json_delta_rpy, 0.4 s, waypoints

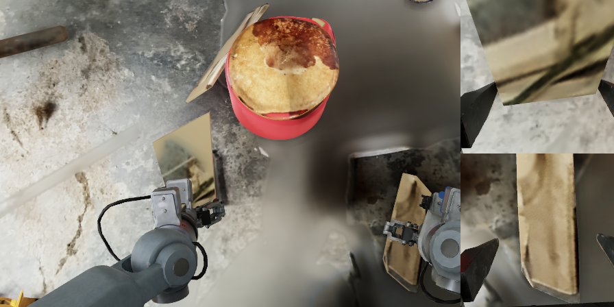R 290 -290 60, 21 -3 -98, -15 -99 0, 92. L 305 138 51, 45 -3 -89, 20 -97 14, 89. Camera 111 44 1199, 25 3 -97, 11 -99 0

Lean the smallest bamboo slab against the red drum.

{"right": {"position": {"x": -0.3, "y": 0.0, "z": -0.1}, "grip": 0.92}, "left": {"position": {"x": 26.4, "y": -20.8, "z": -2.2}, "rotation": {"roll": 9.8, "pitch": -15.2, "yaw": -22.6}, "grip": 0.69}}
